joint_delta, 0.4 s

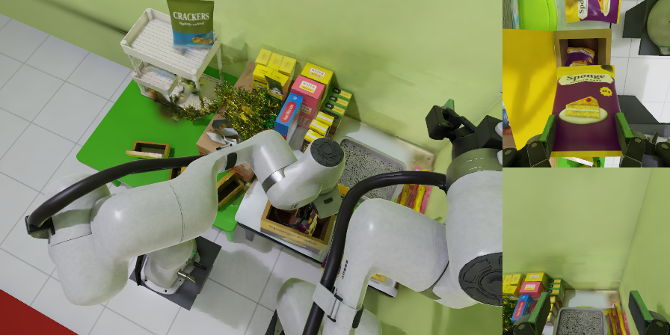R joints 0 -61 -4 -130 0 134 -2, 370 -290 741, 91 0 -42, 0 -100 0, 91. L joints -16 -25 -34 -139 -18 117 48, 252 -103 286, -2 -4 -100, -100 -8 2, 72. Camera -68 -78 1239, 35 17 -92, 43 -90 0

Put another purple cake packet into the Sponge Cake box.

L478477523437440586546499
